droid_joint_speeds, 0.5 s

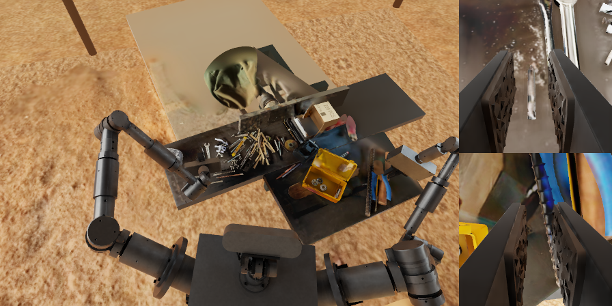R joints 122 -76 -46 -83 29 127 10, 485 -556 142, 11 24 -96, -39 -88 -27, 12. L joints -3 63 23 -117 -39 79 -144, 503 253 68, 67 22 -71, 31 -95 0, 18. Camera -171 41 1240, 53 6 -85, 11 -99 0

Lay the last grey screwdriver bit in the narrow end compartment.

[0.00, 0.00, 0.00, 0.00, 0.00, 0.00, 0.00, 0.84, 0.09, 0.06, 0.07, 0.06, 0.12, -0.04, -0.06, 0.76]
